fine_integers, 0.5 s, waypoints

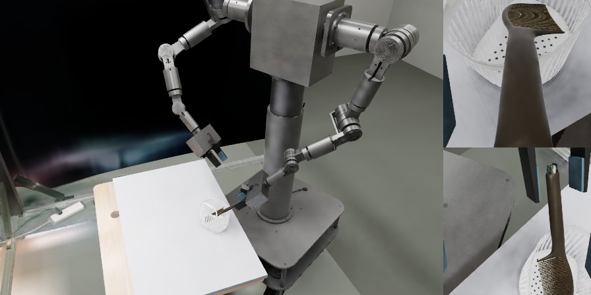R 325 -97 278, -13 72 -68, 95 29 12, 50. L 352 35 145, 41 -57 -71, -83 -56 -2, 50. Base. Camera 1239 757 1201, -61 -56 -56, -68 73 0
32479,-9684,27805,-14080,-20022,-7551,5024,35189,3497,14515,23212,-12468,9629,5016,0,0,0

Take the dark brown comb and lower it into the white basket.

32487,-9661,27805,-14069,-20026,-7535,4996,35048,3728,16916,23208,-12354,9673,5986,-21,-18,-3
